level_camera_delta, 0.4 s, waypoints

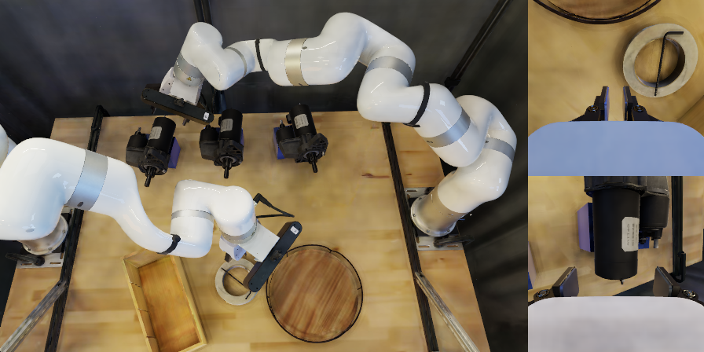R -279 851 598, -48 87 -11, -88 -47 12, 82. L -64 910 237, 1 100 0, -60 1 -80, 17. Camera 998, -1 90 43, 100 1 0

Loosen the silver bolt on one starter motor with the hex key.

R476544495500500500499 L487523436500501501499
